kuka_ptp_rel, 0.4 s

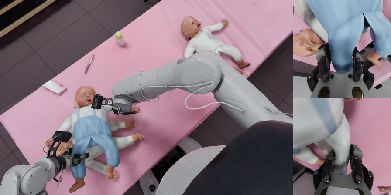R joints 17 -96 -52 -68 45 7 29, 467 59 92, 18 27 -95, 71 -70 -7, 42. L joints 23 -18 -17 -99 -1 -18 -68, 367 313 169, -1 -33 -95, -63 -74 26, 64. Camera 239 29 924, 20 -15 -97, -62 -79 0

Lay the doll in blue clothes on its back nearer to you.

R: PTP_REL {A1 0.03, A2 0.27, A3 0.28, A4 -0.22, A5 -0.35, A6 0.09, A7 0.00}
R: GRIP(0.0)
L: PTP_REL {A1 0.04, A2 0.36, A3 -0.04, A4 -0.57, A5 0.19, A6 0.31, A7 0.33}
L: GRIP(22.9)
